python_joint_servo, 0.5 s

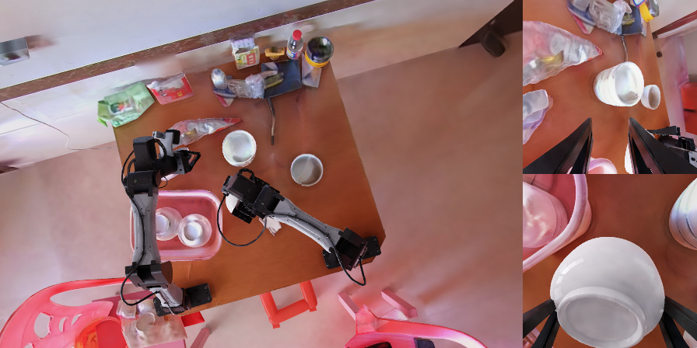R joints 43 107 93 -60 -11 -2, 278 -2 146, 6 31 -95, 73 -66 -17, 94. L joints -11 119 116 -62 37 -7, 455 120 213, 20 -66 -72, -28 -75 60, 39. Camera 255 -58 1461, 7 -1 -100, -27 -96 -1
right.servo_j([0.756, 1.872, 1.621, -1.053, -0.186, -0.027])
right.gripper.move(0.094)
left.servo_j([-0.189, 2.083, 2.017, -1.084, 0.654, -0.125])
left.gripper.move(0.039)

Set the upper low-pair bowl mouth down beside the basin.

right.servo_j([0.777, 2.059, 1.632, -1.010, -0.161, 0.005])
right.gripper.move(0.055)
left.servo_j([-0.212, 2.088, 1.981, -1.000, 0.465, 0.083])
